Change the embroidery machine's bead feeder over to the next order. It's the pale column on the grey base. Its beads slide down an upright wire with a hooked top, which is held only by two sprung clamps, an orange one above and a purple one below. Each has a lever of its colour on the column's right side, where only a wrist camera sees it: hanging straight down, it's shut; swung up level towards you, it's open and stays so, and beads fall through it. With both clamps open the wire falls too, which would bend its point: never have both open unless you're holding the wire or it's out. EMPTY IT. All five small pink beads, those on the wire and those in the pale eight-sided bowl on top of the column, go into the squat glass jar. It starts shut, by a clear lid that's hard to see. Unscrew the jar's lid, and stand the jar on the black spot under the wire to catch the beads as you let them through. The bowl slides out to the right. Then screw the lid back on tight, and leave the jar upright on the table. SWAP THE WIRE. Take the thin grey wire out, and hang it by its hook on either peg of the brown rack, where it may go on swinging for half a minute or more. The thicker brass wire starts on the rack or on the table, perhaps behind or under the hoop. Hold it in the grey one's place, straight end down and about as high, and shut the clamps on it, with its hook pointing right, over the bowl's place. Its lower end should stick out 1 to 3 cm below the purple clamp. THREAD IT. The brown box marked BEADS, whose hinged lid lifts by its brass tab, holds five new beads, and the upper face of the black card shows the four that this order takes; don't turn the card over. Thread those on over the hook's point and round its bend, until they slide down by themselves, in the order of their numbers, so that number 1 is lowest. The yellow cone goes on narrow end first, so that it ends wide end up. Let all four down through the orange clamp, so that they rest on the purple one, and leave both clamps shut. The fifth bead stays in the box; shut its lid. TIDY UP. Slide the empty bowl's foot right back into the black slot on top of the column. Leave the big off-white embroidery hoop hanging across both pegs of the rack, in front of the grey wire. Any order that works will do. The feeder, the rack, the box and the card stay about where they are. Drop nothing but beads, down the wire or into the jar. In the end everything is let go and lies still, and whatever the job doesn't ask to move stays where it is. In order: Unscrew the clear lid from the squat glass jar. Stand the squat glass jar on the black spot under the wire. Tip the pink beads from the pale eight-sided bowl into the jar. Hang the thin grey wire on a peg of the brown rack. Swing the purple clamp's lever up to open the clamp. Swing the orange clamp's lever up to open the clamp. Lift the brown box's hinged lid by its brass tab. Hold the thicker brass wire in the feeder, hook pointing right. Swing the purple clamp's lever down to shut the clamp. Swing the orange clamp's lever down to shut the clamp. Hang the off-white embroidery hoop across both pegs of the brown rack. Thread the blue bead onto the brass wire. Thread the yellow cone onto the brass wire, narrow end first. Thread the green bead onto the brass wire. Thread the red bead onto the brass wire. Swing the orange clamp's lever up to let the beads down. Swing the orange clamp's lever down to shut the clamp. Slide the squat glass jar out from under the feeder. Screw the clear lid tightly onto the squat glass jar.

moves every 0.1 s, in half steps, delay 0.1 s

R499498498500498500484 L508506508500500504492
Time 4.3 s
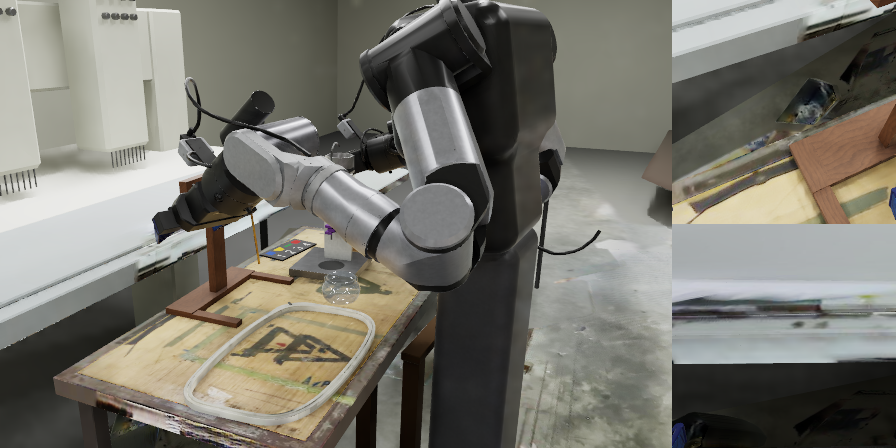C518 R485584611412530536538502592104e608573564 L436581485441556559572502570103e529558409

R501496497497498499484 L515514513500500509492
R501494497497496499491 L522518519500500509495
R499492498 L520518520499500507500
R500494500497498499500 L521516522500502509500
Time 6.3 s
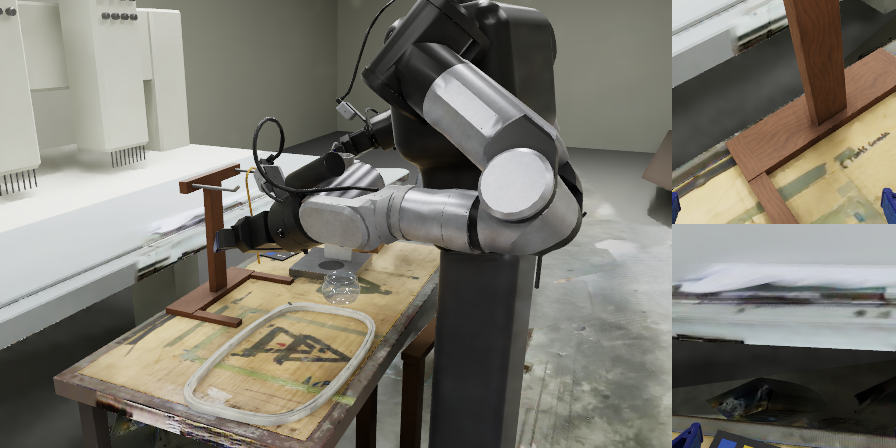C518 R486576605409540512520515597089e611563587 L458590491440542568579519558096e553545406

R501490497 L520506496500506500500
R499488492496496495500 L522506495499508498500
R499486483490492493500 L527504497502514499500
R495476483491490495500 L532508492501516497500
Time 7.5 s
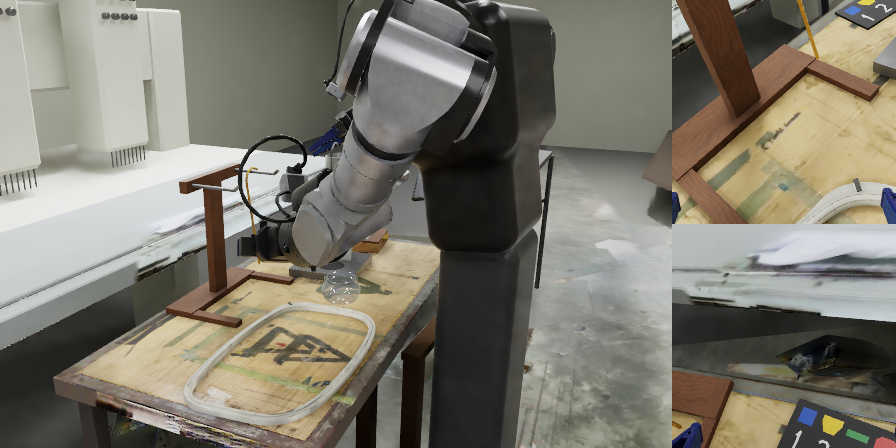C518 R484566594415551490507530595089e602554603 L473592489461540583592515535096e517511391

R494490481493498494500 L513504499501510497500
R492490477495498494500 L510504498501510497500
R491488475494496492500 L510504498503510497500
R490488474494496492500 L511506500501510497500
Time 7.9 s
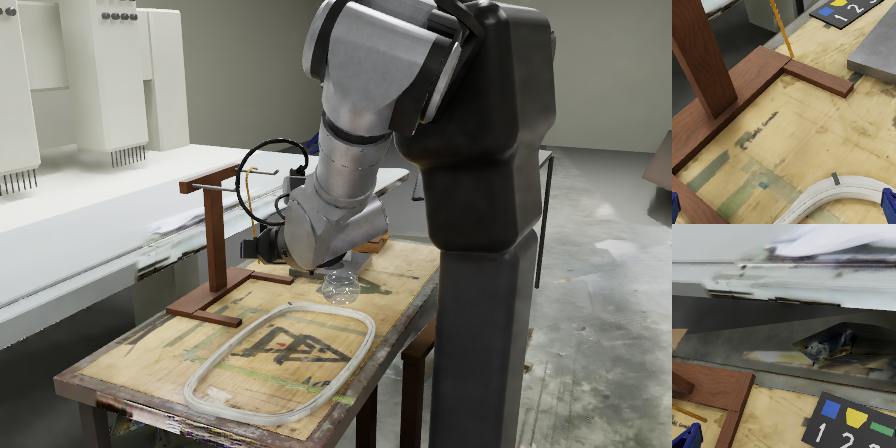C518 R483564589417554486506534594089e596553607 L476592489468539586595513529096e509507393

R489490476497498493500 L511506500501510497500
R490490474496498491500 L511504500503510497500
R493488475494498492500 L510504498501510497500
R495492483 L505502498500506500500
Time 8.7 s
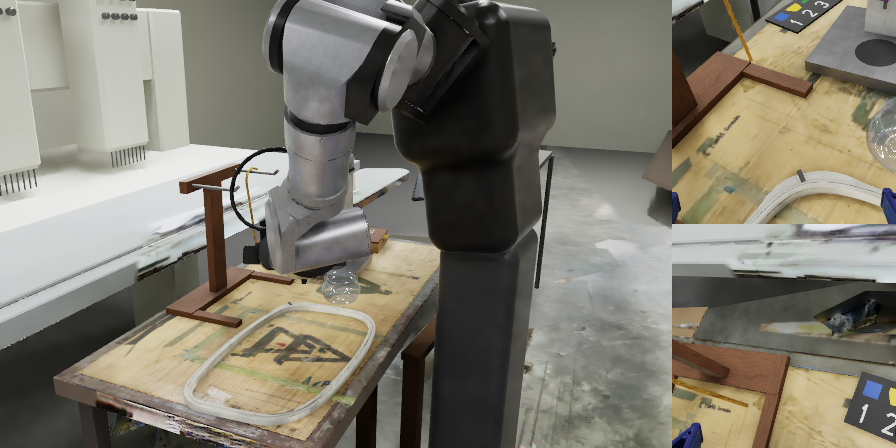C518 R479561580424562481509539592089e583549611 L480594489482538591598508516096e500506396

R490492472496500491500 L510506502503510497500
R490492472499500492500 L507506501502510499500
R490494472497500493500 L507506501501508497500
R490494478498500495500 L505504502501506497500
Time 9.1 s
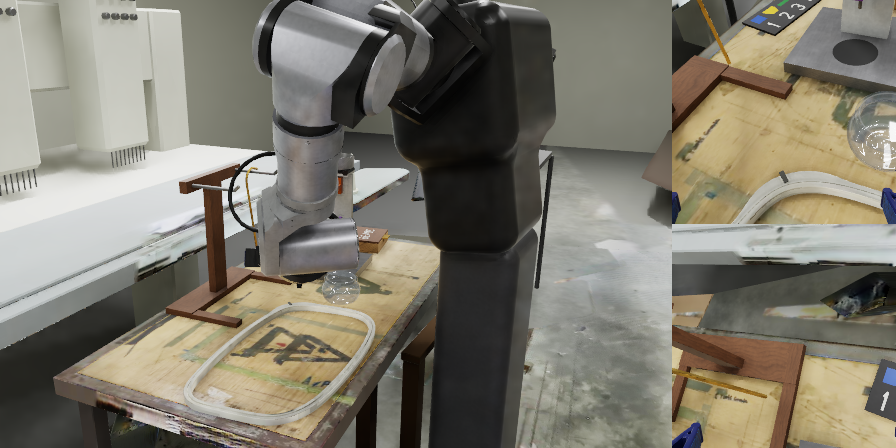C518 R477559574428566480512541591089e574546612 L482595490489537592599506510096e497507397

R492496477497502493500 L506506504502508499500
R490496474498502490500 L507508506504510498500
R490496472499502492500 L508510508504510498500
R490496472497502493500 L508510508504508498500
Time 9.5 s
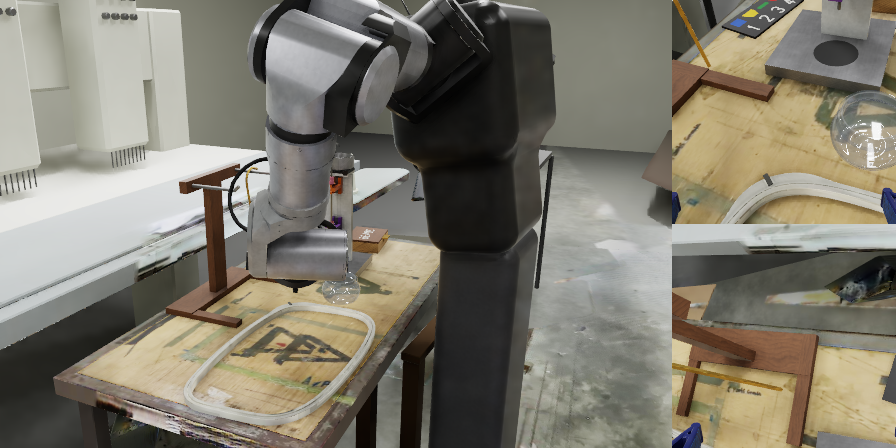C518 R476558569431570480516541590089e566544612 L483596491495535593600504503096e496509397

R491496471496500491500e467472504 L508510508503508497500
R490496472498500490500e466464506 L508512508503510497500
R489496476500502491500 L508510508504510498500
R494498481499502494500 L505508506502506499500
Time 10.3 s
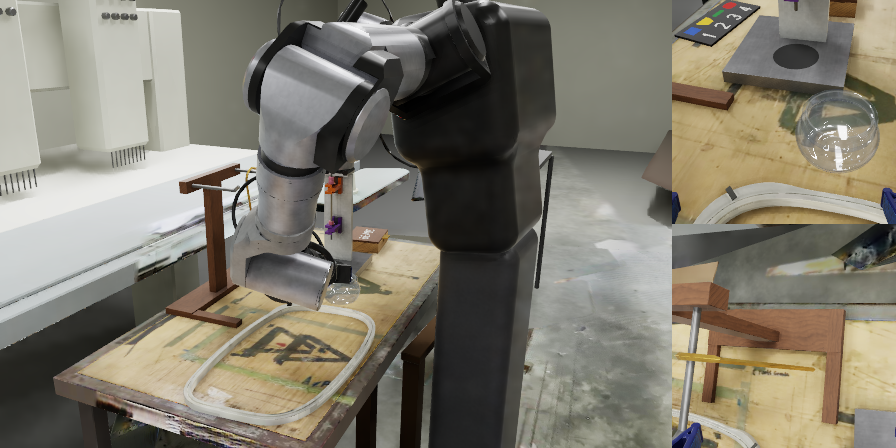C518 R473557559440577479524542587089e552535611 L487601494509531595600501491096e494518399

R492502473499504492500 L511516515504510498500
R493502470498504490500 L511518515504510498500
R494502472498504490500e471466493 L511518515504510498500
R496502482499502494500e486464504 L506510508502506499500
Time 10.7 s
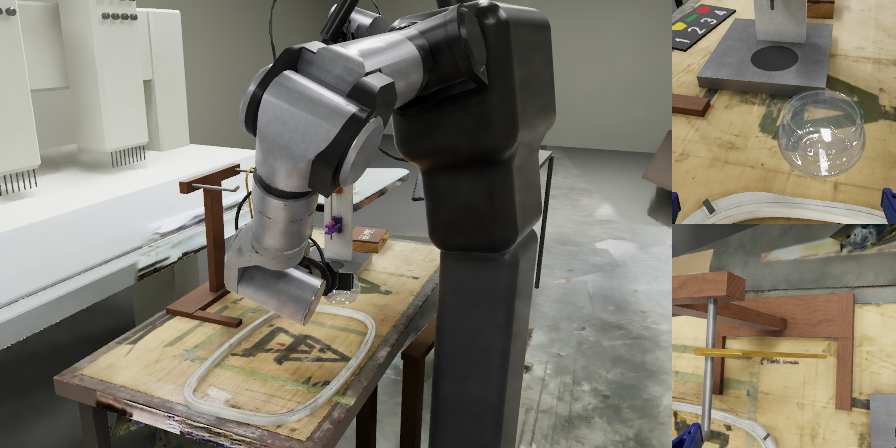C518 R472558553444581480529542586089e546532609 L490605497516529594599500483096e493524400

R499504487502502495500 L507512510502504499500
R500508480499504492500 L511518515504506498500
R501510473499504492500 L511520519504508498500
R502510475500504491500e479474492 L510520517504508500500
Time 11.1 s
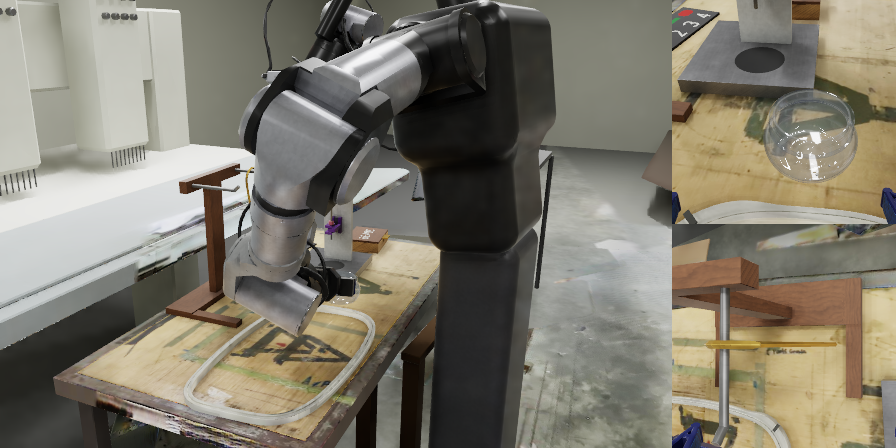C518 R471559549448583481533541585089e542527608 L492608500520527594598499479096e492530402

R501510473500504491500e480468494 L510518517504508500500
R499508478500504491500 L512520517504508498500
R500510476498504490500 L510520517504508498500
R500508480499504492500 L508518514502506499500
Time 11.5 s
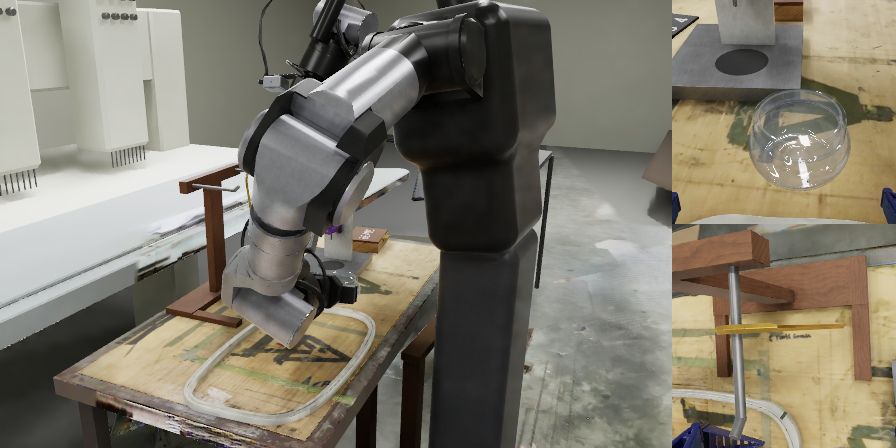C518 R472561544453586482538539584089e537523605 L494611504526524594596500473096e491536405

R504514481501504493500e488480492 L505512511502504499500
R508518479501506493500e489478494 L507510510
R510520483501506493500 L506510508502504499500
R509520481500504491500 L506512508
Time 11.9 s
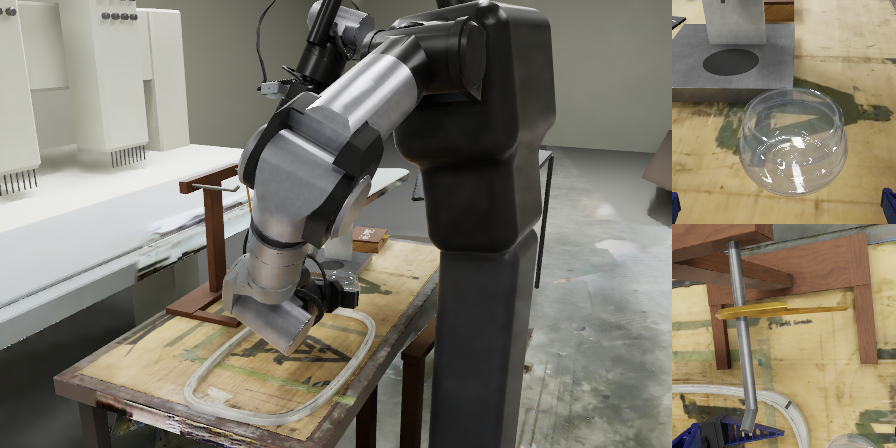C518 R473564540457589484543537582089e534520603 L496614506529522593596500471096e491540408

R508520479500504491500 L504510509503504501500
R508518479500506491500 L507510510
R509520481501506493500e486482489 L504510509502504499500
R505514487500504496500e492478497 L504508505
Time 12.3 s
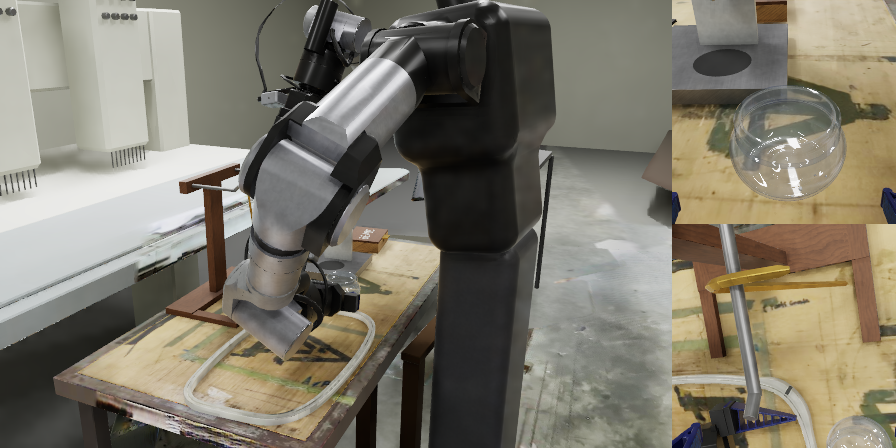C518 R475567535462591485548534581089e531521600 L497616508531521593595500468096e491543410

R508514492502504495500 L501504502
R511518491501506493500
R515522485501506493500
R513524485501506493500
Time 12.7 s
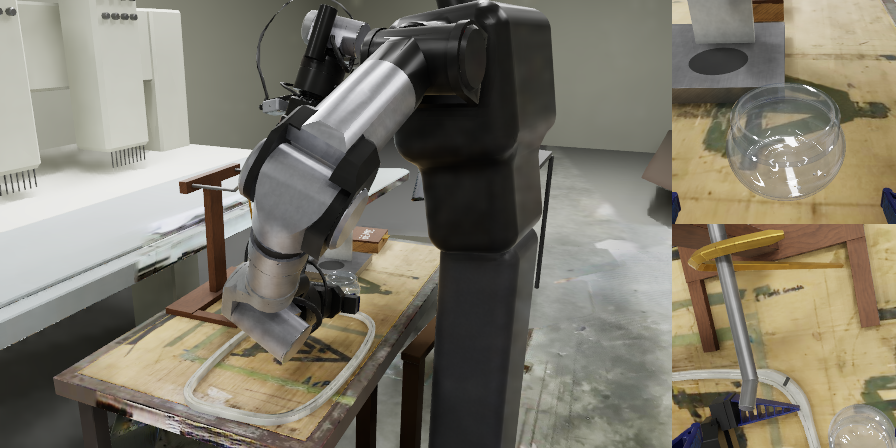C518 R477571533465593487553531579089e529518598 L497617508532521592595500468096e490544411

R513524485501504493500e491492489
R512524488501506493500e491490491
R512522488502506495500
R510518487502504495500
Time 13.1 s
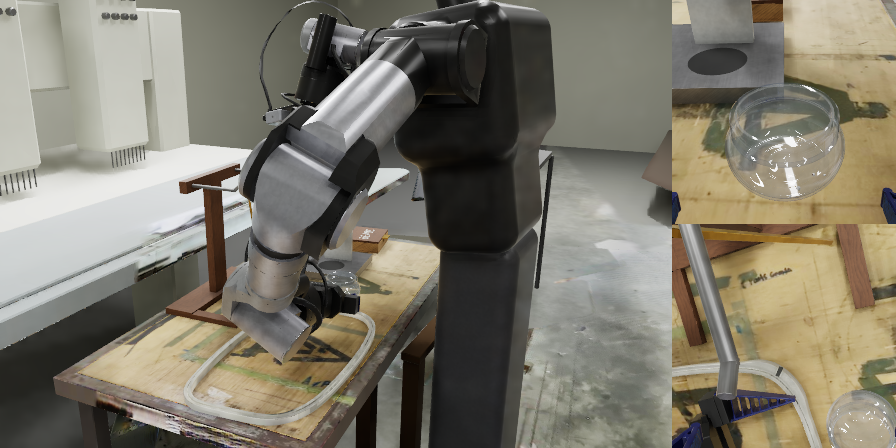C518 R479576530469594489557528577089e528518596 L497617508532521592595500467096e490544411

R511518491502504495500
R514522492501506493500
R517524490501506493500
R515524489501506493500e491496491
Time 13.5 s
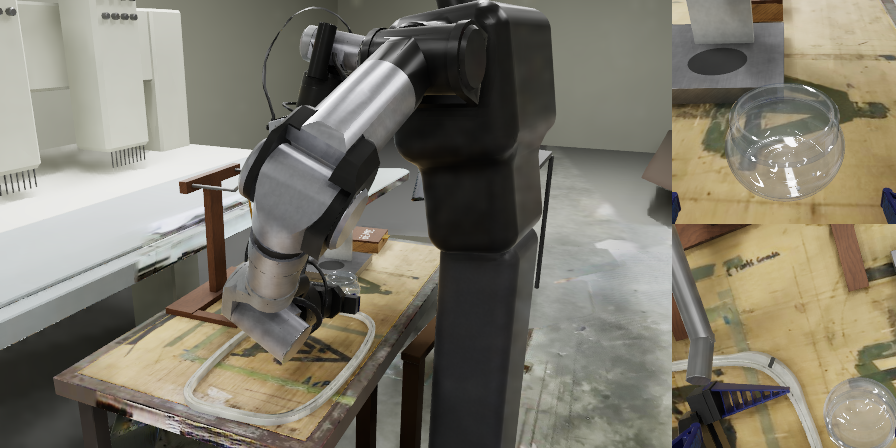C518 R482579528472596491561525575089e526519594 L497617508532521592595500467096e490544411

R515524489501506493500e491494491
R515524489501506493500
R517524488501506493500
R514520492501504493500
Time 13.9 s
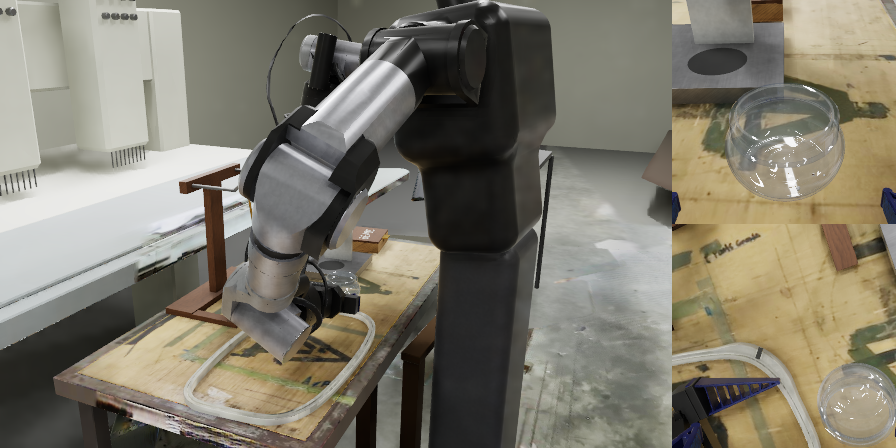C518 R485584526477597493566521573089e525520591 L497617508532521592595500467096e490544411

R513520494501504493500
R515524495501506493500
R519526494501506493500
R517526495501506493500e494500492
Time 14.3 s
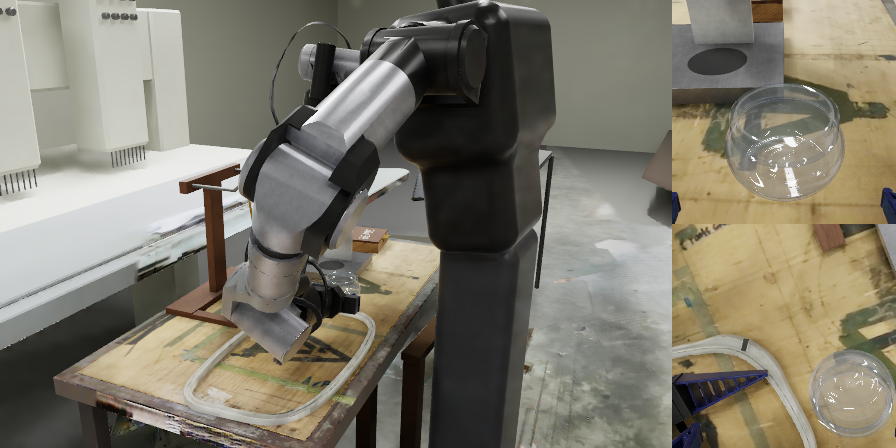C518 R488588525481598494569517570089e524522589 L497617508532521592595500467096e490544411

R517524495503506492500e494498492
R517524495503506492500
R518524492500506491500
R515520495499506494500
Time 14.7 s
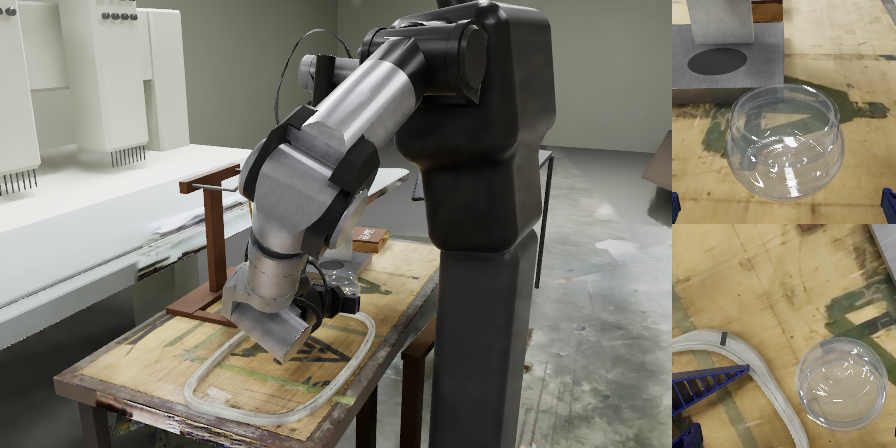C518 R491593523486599496573513567089e523523588 L497617508532521592595500467096e490544411

R514518496501506493500
R515520494501504493500
R515520495501506493500
R514518498500506496500
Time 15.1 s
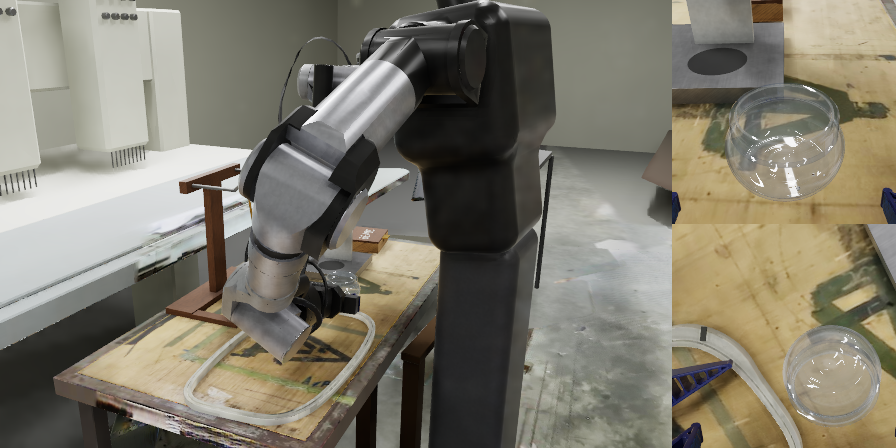C518 R494597522491600497576509565089e523525586 L497617508532521592595500467096e490544411

R512516497500504496500
R511516495500502496500e496498495
R511514495500504496500e496496495
R508512499
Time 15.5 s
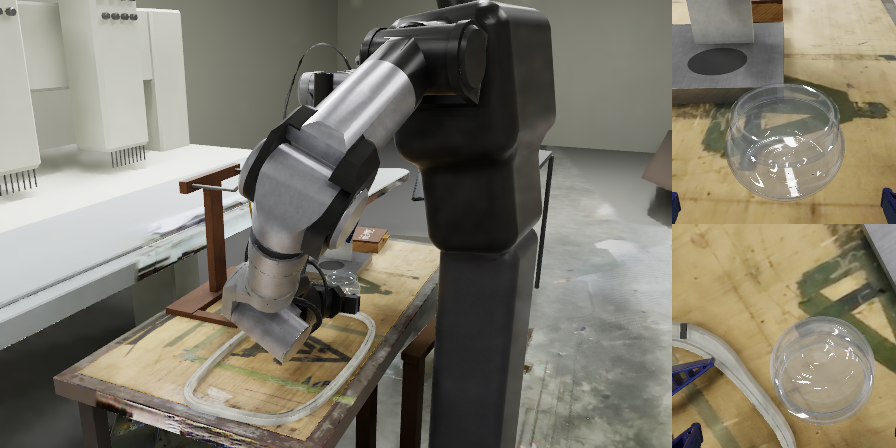C518 R497600522494600498578506562089e523526585 L497617508532521592595500467096e490544411

R507510497501502497500
R507510497501502497500
R507510497500502496500
R508510499
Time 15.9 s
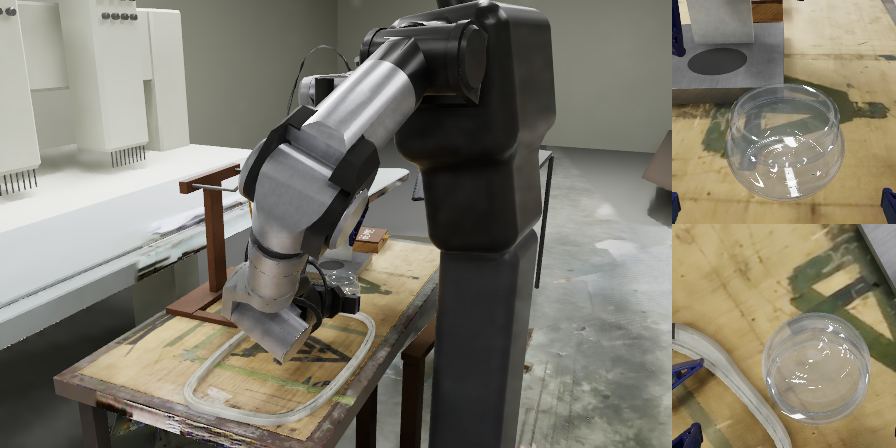C518 R498602521495600498579505561089e522526585 L497617508532521592595500467096e490544411

R505508498501502497500
R505508498
R505508498501502497500
R506508499
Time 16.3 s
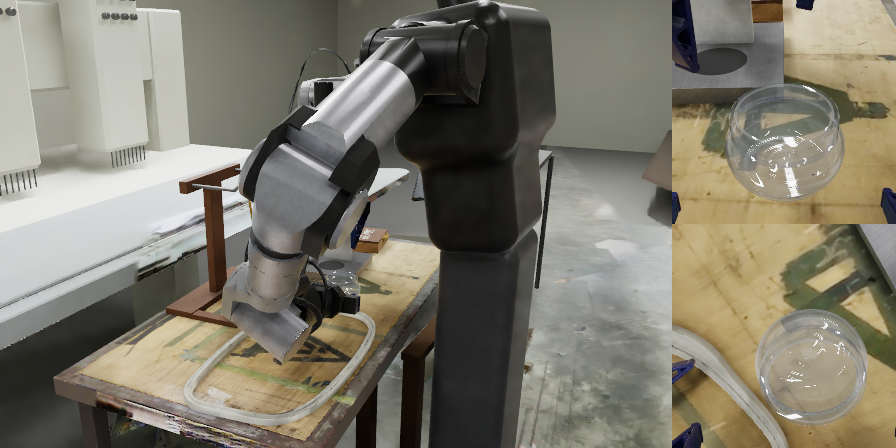C518 R499603521497600499580503560089e522527584 L497617508532521592595500467096e490544411

R508508499501504497500
R508510499
R507510497500502496500
R507508497
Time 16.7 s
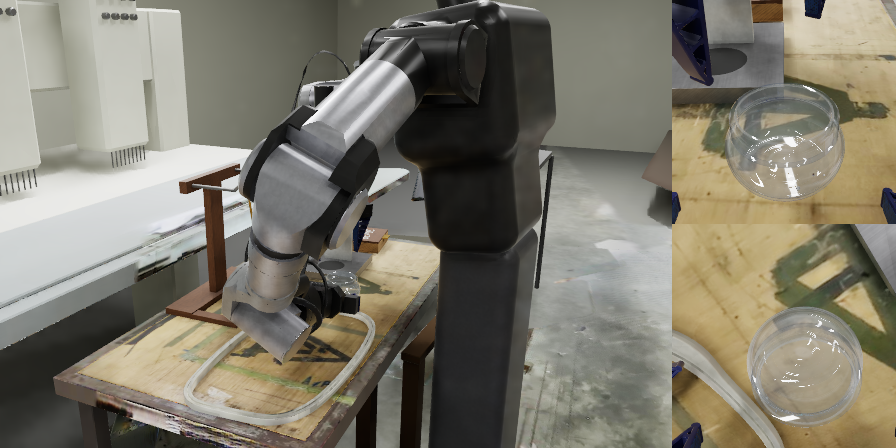C518 R500605521499600499581502559089e522528584 L497617508532521592595500467096e490544411

R504506498e497492499
R502504499e498490501
hold
hold
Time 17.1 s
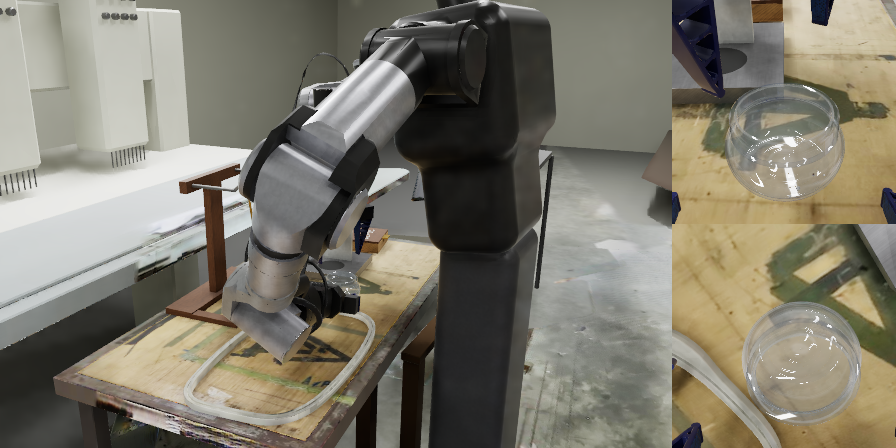C518 R501606520500600499581501559089e522527583 L497617508532521592595500467096e490544411

hold
R503510501 L505504511
R507522501500502500500 L509510520
R507526501 L512512523500502500500
R506516499 L506508513
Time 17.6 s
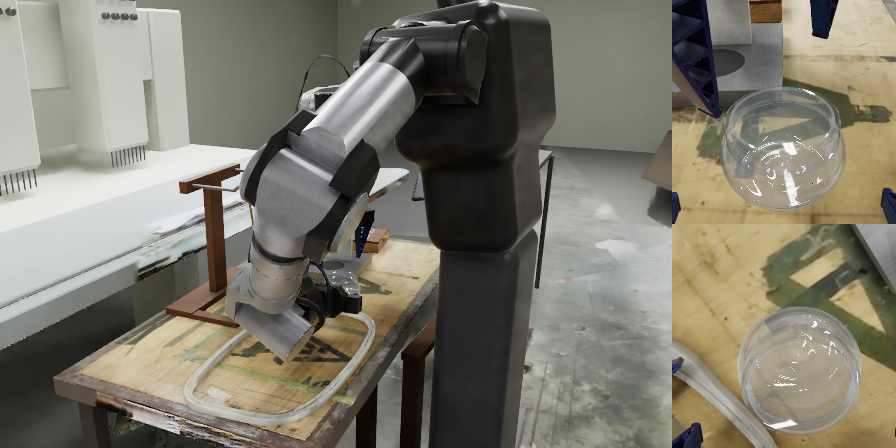C518 R502609521500600499582501558089e522528583 L499618511532521592594500467096e490546412

R502512499 L503506512
R501512497 L504508514
R502512499 L507508516
R501512497 L505510515
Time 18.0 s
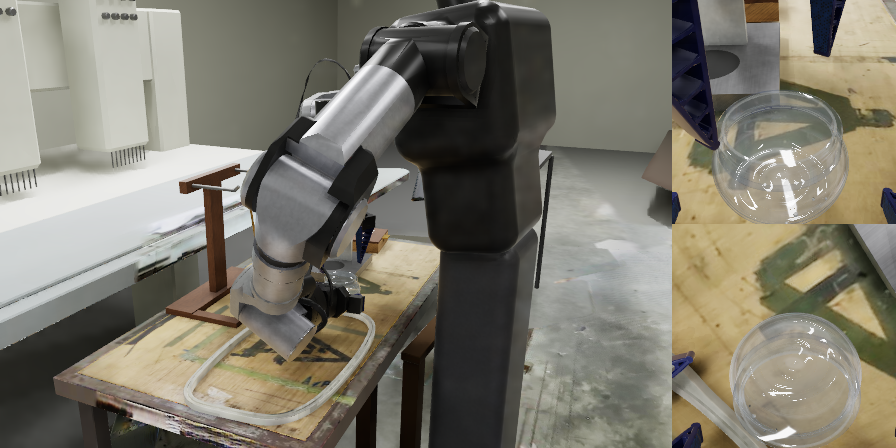C518 R502611521500600500582500558089e523530583 L500619514533521592594500466096e490548414

R501512497 L504508514
R503510497 L503508512
R501508497 L504506509
R501508497 L503504507
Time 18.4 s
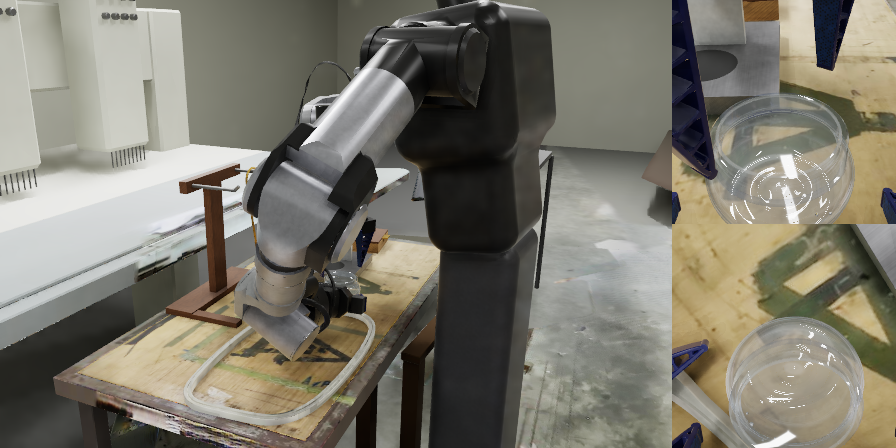C518 R502613521500600500582500558089e523531583 L501621517533521592594500466096e490550415

R501508497 L501504508
R501506497 L502504510
R501506497 L502506510
R501508497 L503506507
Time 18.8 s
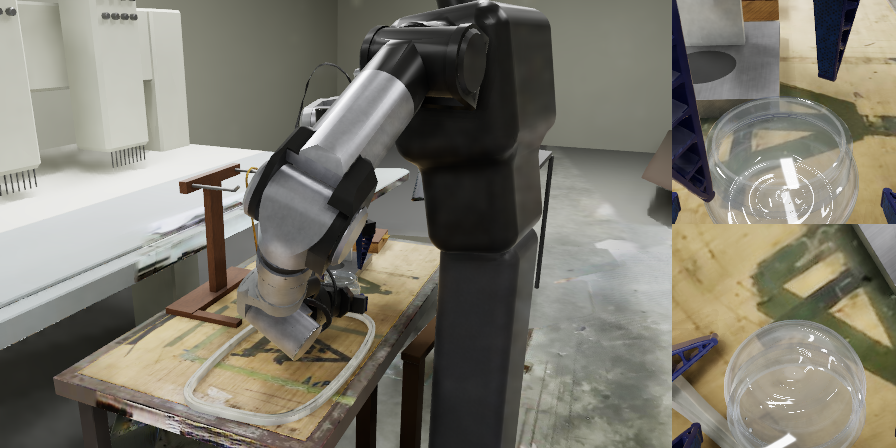C518 R502614521500600500582500558089e523531583 L501621518533521592594500466096e491551416

R501508497 L503504507
R501506497 L501504508
R501506497 L502504510
R501506497 L503504507
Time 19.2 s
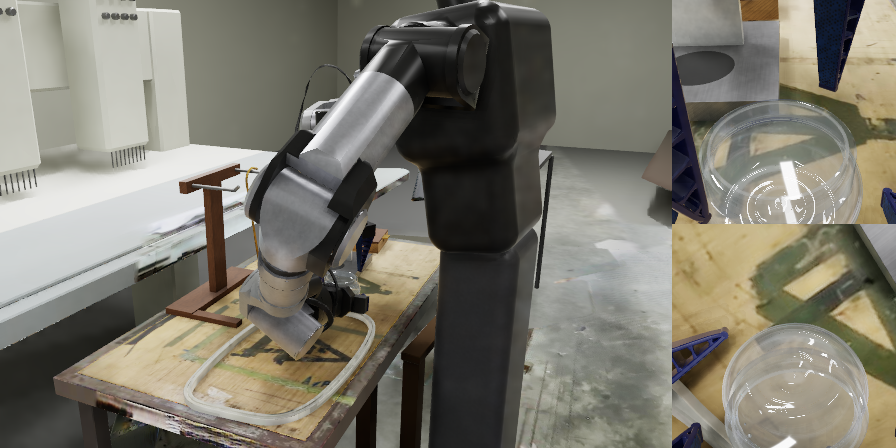C518 R502616521500600500582500558089e524532583 L502622520533521592594500466096e491552417

R501508497 L502504505
R501508497e497494497 L501504508
R501506497e497494497 L501506508
L502504505
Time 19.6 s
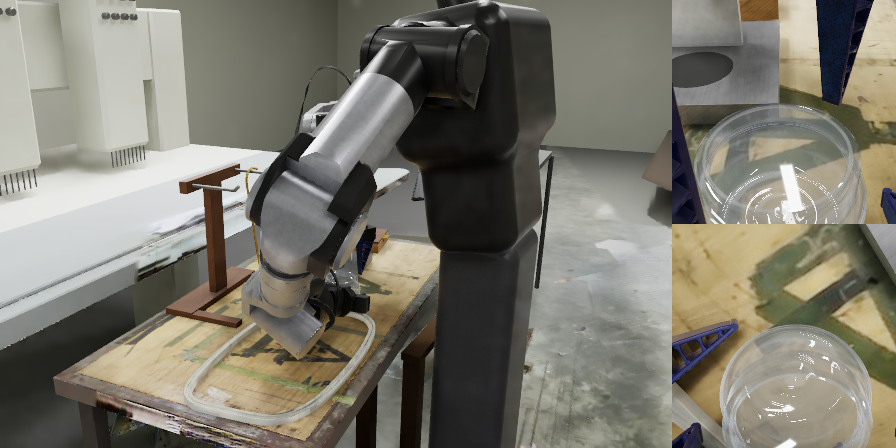C518 R502617521500600499582501558089e523532583 L503623522533520592594500466096e491553418

hold
hold
hold
hold
R500502500500502500460 L500500500500500500460
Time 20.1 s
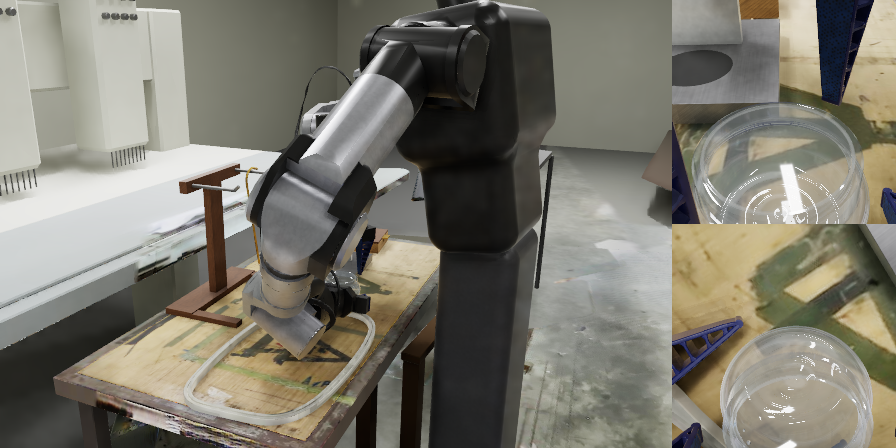C518 R502617521500600499582500558089e523532583 L503623522533521592594500467096e491553418

R500502500500502500460 L500500500500500500460
R500500500500500500460 L500500500500500500460
R499500498500500500460 L500500500500500500460
R499500498500500500460 L500500500500500500460
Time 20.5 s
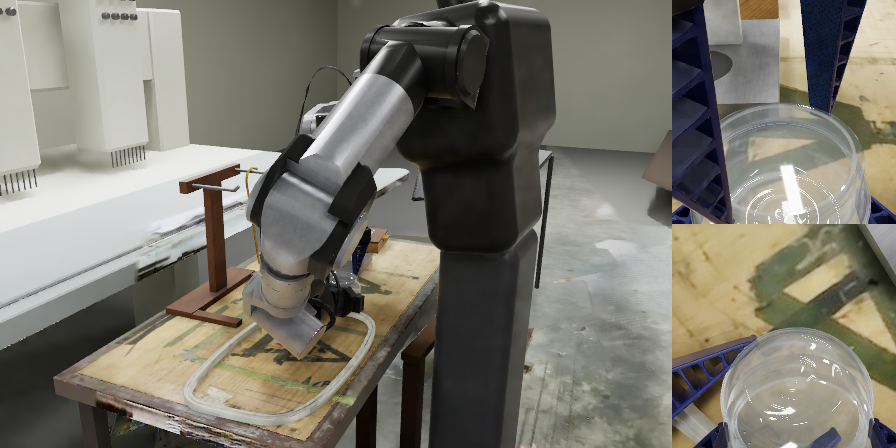C518 R502617521500600499582500557065e523532583 L503623522533521592594500467071e491553418

R500500500500500500460 L500500500500500500460
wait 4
R500500500500486500490
R500498500500472500490
R500498500500446500490
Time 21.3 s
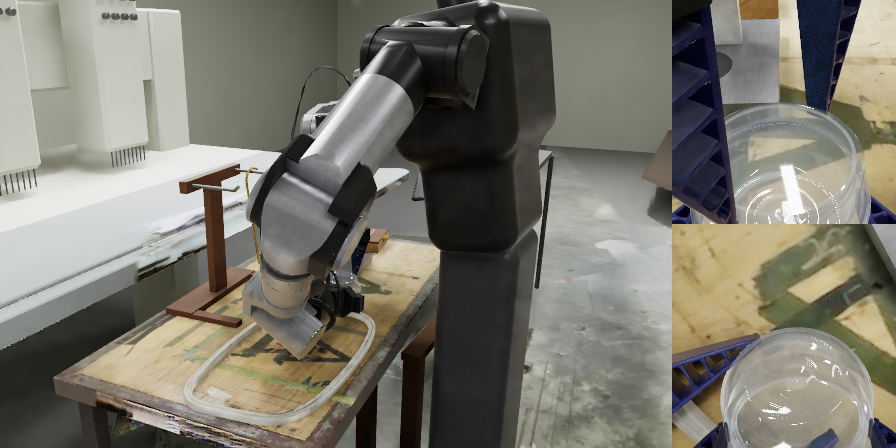C518 R502617521500600499578500563065e523531582 L503623522533521592594500467071e491553418

R499498498500426500490
R499500498500420500490
R500500500500420500490
R500500500500420500490
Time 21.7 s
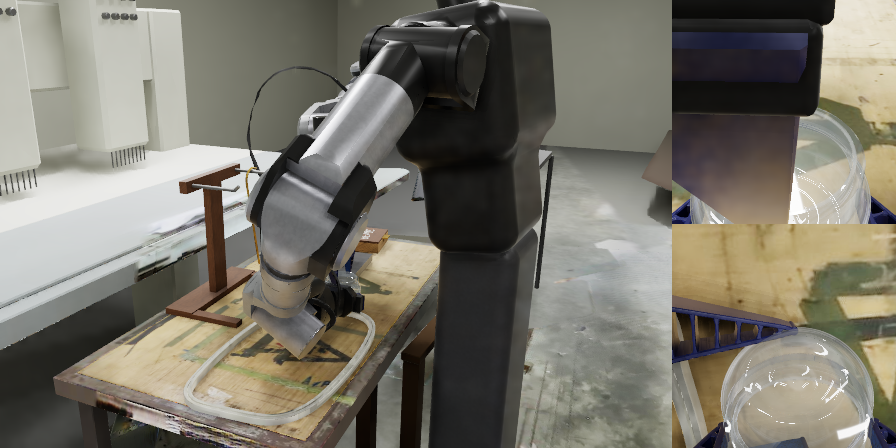C518 R502617521500600499534501594065e521529580 L503623522533521592594500466071e491553418

R500500500500420500490e494500487
R501500502502420499490e497502488
R501500502502422499490
R501500502502434499490
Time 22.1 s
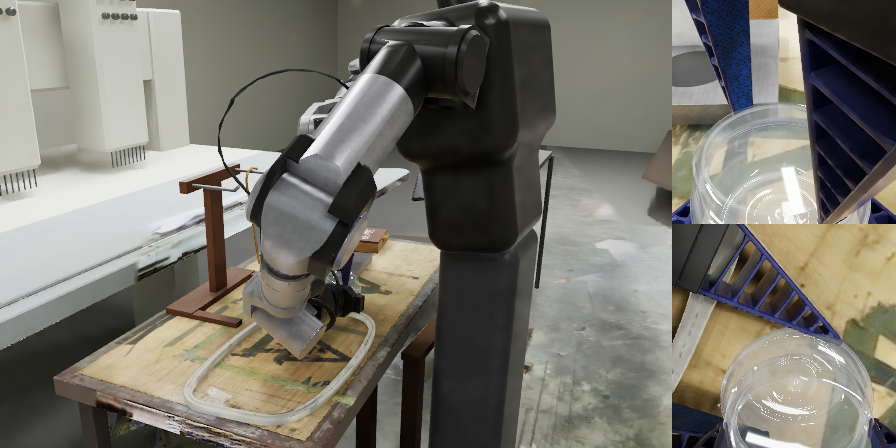C518 R502617520501600499474501596065e520528577 L503623522533521592594500466071e491553418

R501500502500446500490
R501492502501472502490
R500482504501494502490
R502466505
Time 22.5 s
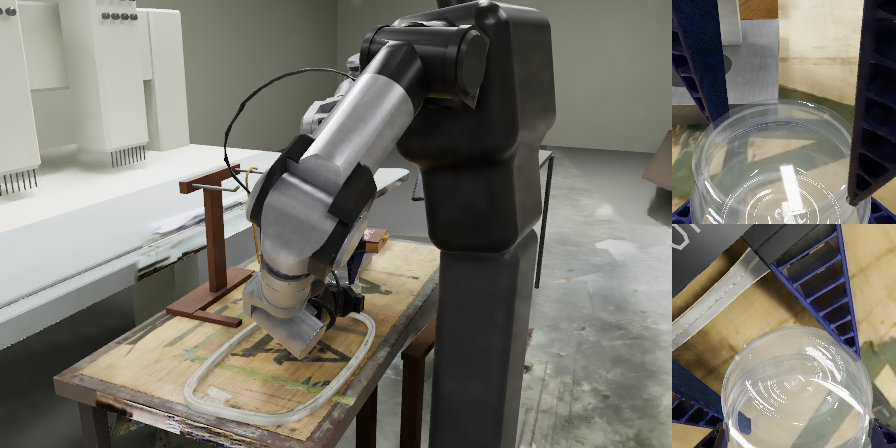C518 R502616520500600499446501584065e519526576 L503623522533521592594500466071e491553418

R505454506
R526470524502496499490
R545490537500492500490
R557502545500490500490
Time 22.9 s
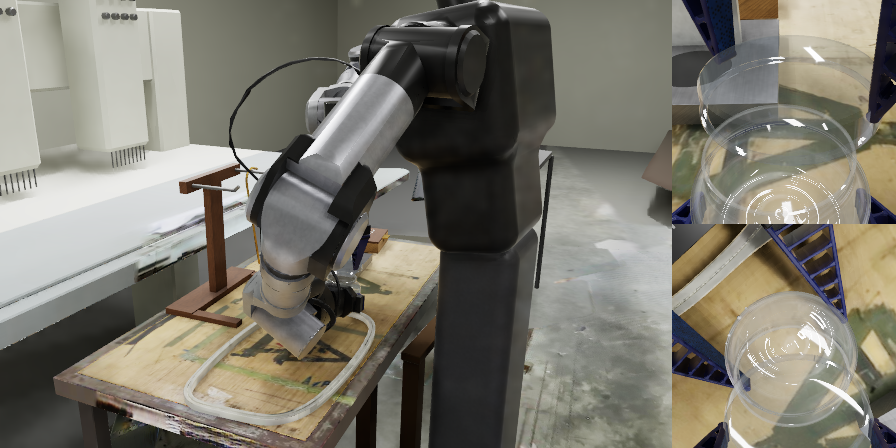C518 R506610523500600500444501583065e520522580 L503623522533521592594500466071e491553418

R559512539500490500490
R559522539500492500490e529522542
R556526537499492498490e530524539
R537516523
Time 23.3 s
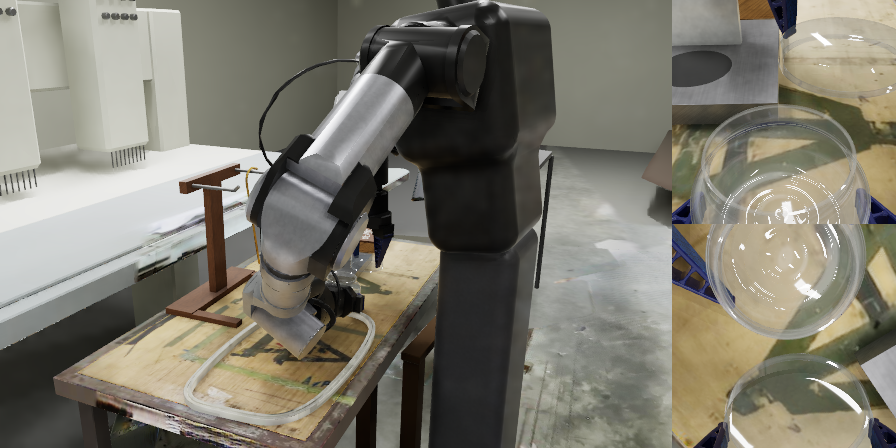C518 R517613532500600500439500579065e524524589 L503623522533521592594500466071e491553418

R522522510500496500490
R516530506500496500490
R520532506
R513526505502496499490
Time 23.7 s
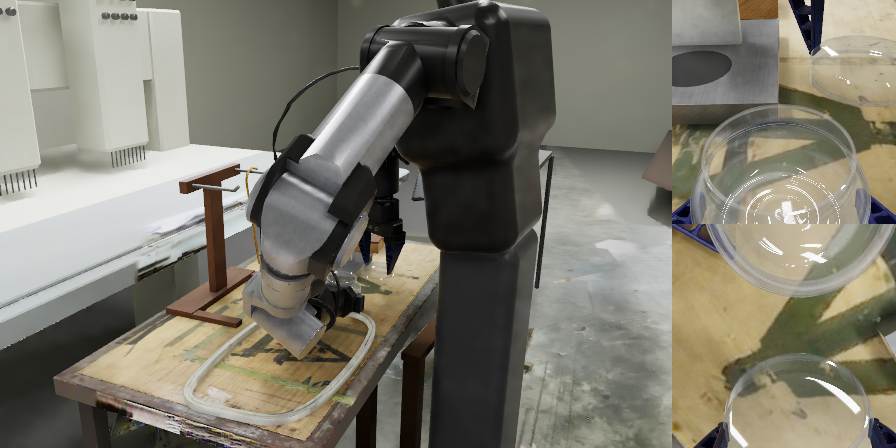C518 R522618534500600499437501578065e527527592 L503623522533521592594500466071e491553418

R511520504
R505516502
R501516502
R500516500
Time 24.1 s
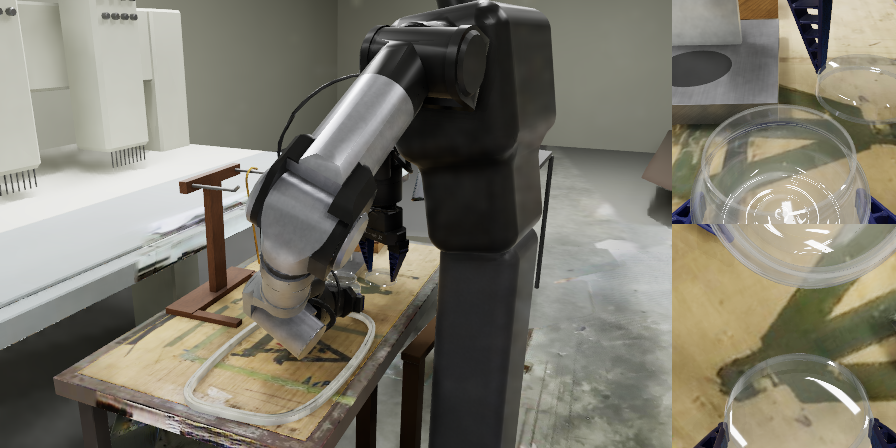C518 R523622535501600500436500577065e528529592 L503623522533521592594500466071e491553418

R501514497
R501512497
R500512500e507514501
R500508500e506512504
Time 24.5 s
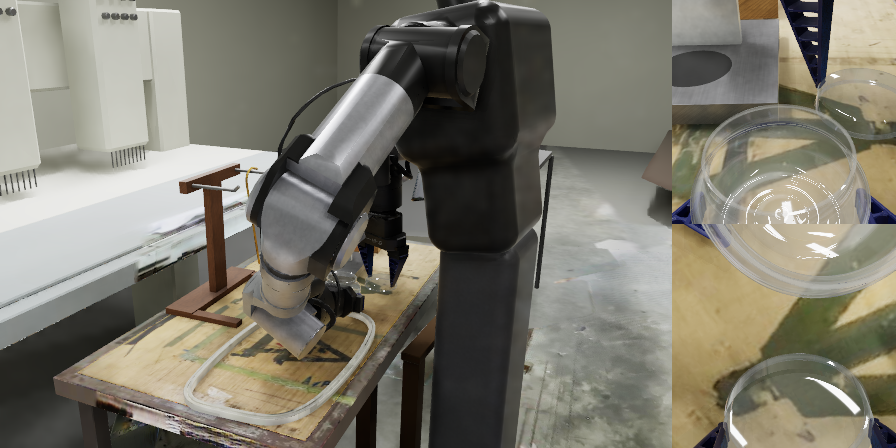C518 R523625535501600500436500577065e528531592 L503623522533521592594500466071e491553418

hold
hold
hold
R498498501500500500520
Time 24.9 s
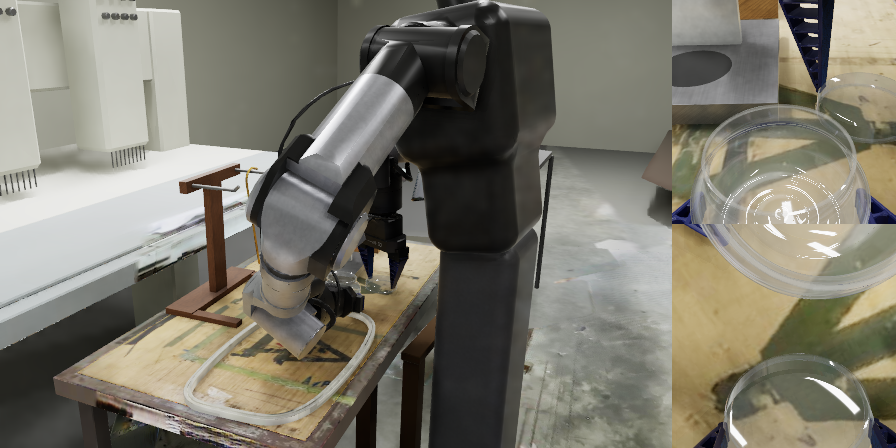C518 R524626535501600500436500577065e529532592 L503623522533521592594500466071e491553418

R498498501500500500520
R500500500500500500517
hold
R500482500
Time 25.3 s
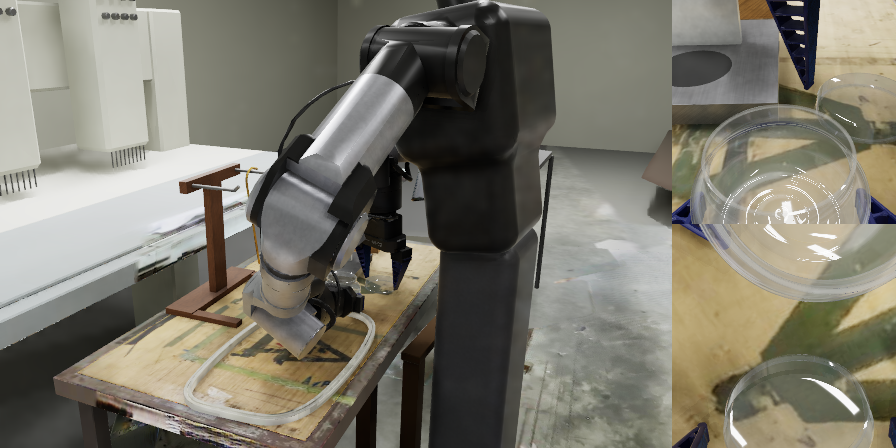C518 R523626535501600500436500577083e529532592 L503623522533521592594500466071e491553418

R500464500
R485442496494500505500
R474430490489500509500
R451438478481498517500
